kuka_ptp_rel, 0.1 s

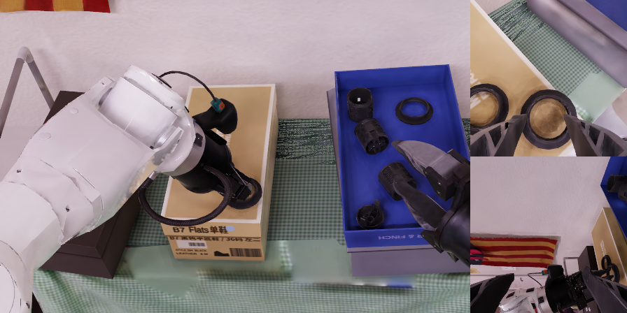R joints -41 -29 42 -125 161 -13 -15, 490 -31 304, 75 66 -2, 0 -3 -100, 70. L joints -35 -60 56 -69 -106 42 -32, 578 181 140, 28 -32 -91, -65 -76 6, 42. Camera -2 3 957, 61 18 -78, 11 -98 -14

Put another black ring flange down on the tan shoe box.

R: PTP_REL {A1 0.00, A2 0.00, A3 0.05, A4 0.00, A5 0.00, A6 0.00, A7 0.00}
R: GRIP(70.9)
L: PTP_REL {A1 0.15, A2 -0.25, A3 0.15, A4 -0.04, A5 0.07, A6 0.01, A7 0.47}
L: GRIP(31.2)
